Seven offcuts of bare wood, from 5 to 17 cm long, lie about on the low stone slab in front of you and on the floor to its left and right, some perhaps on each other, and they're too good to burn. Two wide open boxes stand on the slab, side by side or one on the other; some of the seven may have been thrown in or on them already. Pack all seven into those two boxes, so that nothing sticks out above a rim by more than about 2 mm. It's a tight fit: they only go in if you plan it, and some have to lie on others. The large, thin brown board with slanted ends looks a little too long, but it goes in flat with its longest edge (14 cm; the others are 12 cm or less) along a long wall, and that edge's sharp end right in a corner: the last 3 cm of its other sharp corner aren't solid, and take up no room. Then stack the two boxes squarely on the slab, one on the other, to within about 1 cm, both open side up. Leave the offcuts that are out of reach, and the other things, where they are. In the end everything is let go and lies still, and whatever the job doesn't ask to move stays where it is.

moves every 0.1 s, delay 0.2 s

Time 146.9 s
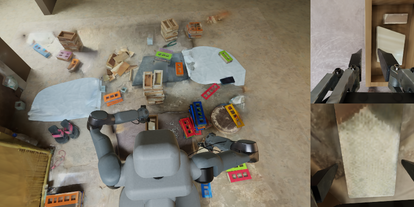C561 R603898344500600500586500449101e627745303 L471856397501598517600499501026e405732346

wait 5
R500500499500500500460
R500500500500500500460
R500500500500500500460
R500499500500500500460
R500491500500500500460 L493499495
R500482501500501500460 L486498491499500500500
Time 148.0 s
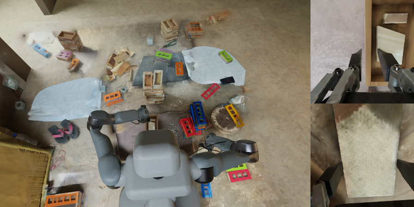C561 R603898344500600500586500449083e628744302 L471856397501599517600499501026e403731345

R501462503 L471497482498500501500
R498447505 L461495475497500500500e464497477
R494436507501499500490 L452495468496500500500e455497468
R488432507 L450494464496500500500
R470441517501495502490 L454494466497501500500
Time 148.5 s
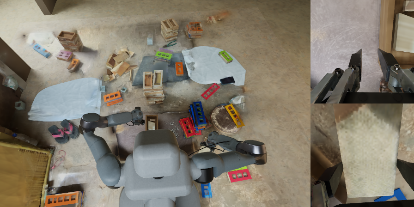C561 R604879343502600499586498449084e632734298 L454854387500599513600500502026e392729338

R455451524501492501490 L458494469497501500500
R440469531502490502490 L471495477
R435482534502489502490 L481497485498500500500
R434488532501489501490e484539527 L493499493
R436488534501489501490e480541529 L497500498
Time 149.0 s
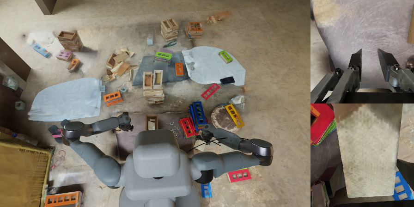C561 R583859352501600499592499460084e632731300 L436851374500600509600500501026e377724324

R436490532501489501490
R439490533501490500490
R439488535501490501490
R440489535501490501490
R441489535501490500490
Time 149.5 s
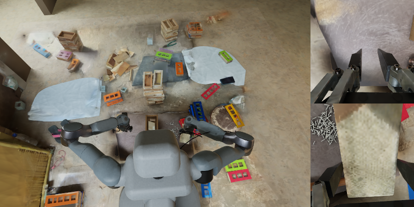C561 R551855367500600499598500479084e619748317 L435851373500600508600500501026e376724323

R440490534501490500490
R444491532501490500490 Le502494504
R450491529501491500490e458496541 Le502493504
R465493522500494499490e469487534
R478494518501496499490
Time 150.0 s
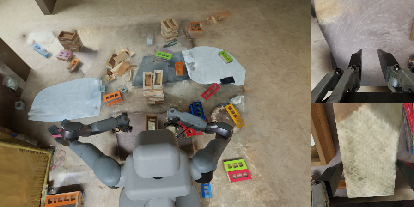C561 R520851381499600499600501498084e600756335 L435851373500600508600500501026e376723324

R492498510
R498499504e497495505
R501499503e500494504
R501498503
R501498503
